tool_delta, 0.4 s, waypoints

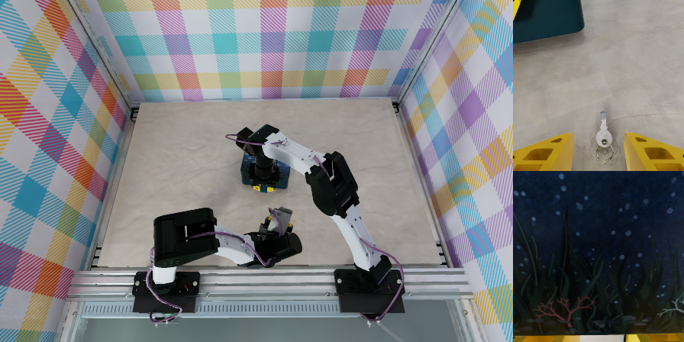R 3 903 467, -1 99 -14, 99 -1 -13, 24. L 55 934 353, 27 56 79, 94 3 -35, 34. Camera 966, -2 86 51, 100 3 0

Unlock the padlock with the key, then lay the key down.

R500500500500500500484 L485507521499500499499
